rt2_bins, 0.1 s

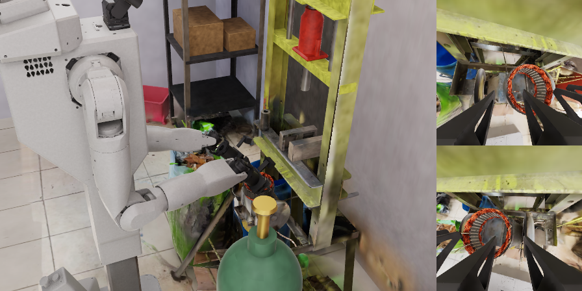R 589 -71 890, 66 20 -73, 13 -98 -15, 50. L 582 61 889, 68 -21 -70, -4 -97 25, 50. Base. Camera -180 -1455 2160, 32 76 -56, 92 -38 0

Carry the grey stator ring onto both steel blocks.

0 131 134 123 129 128 131 112 132 127 124 128 128 128 113 128 128 128
